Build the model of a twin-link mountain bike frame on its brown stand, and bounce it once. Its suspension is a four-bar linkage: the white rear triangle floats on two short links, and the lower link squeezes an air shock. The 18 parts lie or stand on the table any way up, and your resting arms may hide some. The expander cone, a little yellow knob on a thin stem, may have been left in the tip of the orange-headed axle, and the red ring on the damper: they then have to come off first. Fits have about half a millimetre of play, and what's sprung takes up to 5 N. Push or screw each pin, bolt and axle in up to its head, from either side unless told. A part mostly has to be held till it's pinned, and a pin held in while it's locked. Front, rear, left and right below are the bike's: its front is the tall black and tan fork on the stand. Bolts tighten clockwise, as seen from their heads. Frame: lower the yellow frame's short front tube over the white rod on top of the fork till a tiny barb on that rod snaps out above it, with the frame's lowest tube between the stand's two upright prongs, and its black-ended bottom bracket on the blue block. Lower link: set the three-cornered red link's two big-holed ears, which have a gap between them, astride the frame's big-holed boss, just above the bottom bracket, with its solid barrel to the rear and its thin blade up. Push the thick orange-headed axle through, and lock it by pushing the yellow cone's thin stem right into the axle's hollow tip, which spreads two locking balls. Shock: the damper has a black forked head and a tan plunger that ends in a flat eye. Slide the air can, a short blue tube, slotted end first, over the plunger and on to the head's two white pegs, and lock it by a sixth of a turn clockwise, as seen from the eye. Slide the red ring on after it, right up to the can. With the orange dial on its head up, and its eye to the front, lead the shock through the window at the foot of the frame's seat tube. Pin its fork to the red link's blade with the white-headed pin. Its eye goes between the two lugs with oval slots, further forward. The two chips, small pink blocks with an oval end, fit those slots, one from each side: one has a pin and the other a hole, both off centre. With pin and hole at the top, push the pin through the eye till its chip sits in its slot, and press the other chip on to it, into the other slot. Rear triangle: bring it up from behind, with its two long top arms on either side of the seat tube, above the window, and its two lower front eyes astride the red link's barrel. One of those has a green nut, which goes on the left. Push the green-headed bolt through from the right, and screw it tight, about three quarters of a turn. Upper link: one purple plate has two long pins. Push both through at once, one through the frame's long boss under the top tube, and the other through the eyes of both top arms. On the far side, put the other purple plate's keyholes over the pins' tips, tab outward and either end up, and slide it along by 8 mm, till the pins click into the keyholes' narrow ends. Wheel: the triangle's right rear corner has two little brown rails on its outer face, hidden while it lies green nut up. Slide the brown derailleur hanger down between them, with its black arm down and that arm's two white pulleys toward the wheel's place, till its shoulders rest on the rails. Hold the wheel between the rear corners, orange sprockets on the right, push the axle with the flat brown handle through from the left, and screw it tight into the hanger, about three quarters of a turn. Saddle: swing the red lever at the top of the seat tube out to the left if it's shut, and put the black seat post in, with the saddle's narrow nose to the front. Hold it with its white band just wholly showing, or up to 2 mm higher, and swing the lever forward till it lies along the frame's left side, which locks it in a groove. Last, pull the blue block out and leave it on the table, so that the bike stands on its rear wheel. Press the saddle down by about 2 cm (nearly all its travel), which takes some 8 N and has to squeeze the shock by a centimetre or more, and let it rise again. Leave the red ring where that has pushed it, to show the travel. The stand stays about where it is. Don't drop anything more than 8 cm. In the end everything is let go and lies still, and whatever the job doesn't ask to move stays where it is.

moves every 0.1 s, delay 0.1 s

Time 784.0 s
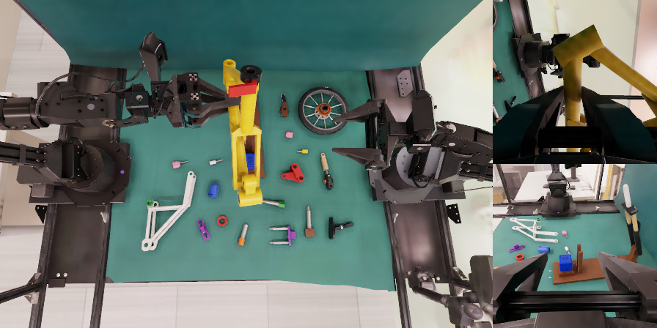C577 R550630294402519506506499600062 L499605302598513516516403484017

L514512518523501498490
L513512517523502498490
L512513516522502499490
L511514516522502499490
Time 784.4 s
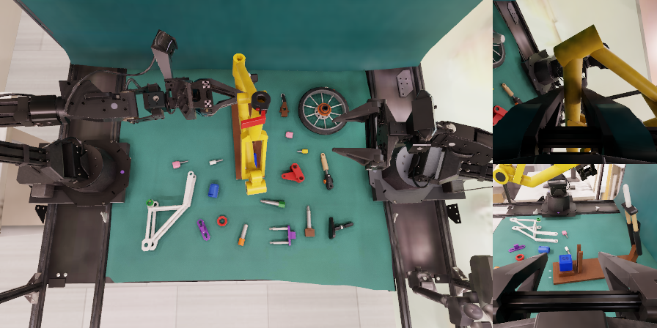C577 R550630294402519506506499600062 L502610307598509517515409461017

L509515514522503499490
L509515513521504498490
L507517512521504499490
L506518511521504499490
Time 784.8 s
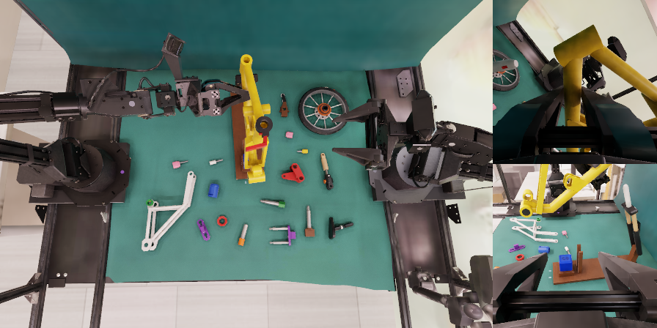C577 R550630294402519506506499600062 L505616311599505515513422439017

L505517509520505498490
L503517508516505498490
L502512507512503498490
L501510506507502499490
